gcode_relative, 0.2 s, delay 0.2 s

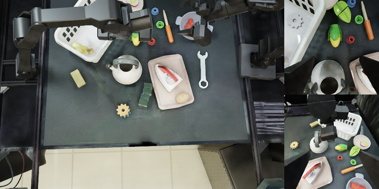R 53 -117 304, 12 76 -64, 99 -15 1, 86. L 83 53 151, 29 -15 -95, -13 -98 12, 78. Camera -314 19 961, 20 -1 -98, -5 -100 0

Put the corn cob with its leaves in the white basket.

T2 G91 G1 X8.5 Y-8.4 Z-30.4 A1.1 B-2.2 C9.5 S78.3
